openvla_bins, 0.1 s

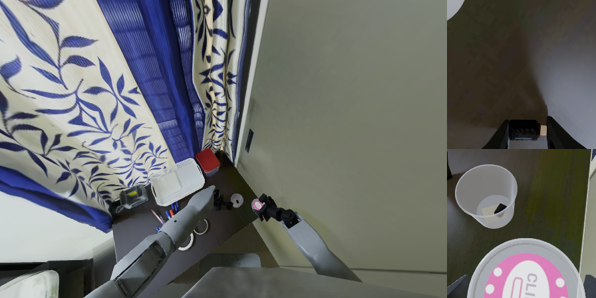R 208 334 852, -50 2 87, 71 -56 42, 83. L -32 379 954, 14 64 76, -34 75 -57, 28. Base. Camera 1005, 0 -60 -80

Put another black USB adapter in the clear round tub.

128 128 128 128 128 128 216 129 126 124 128 125 127 9 128 128 128
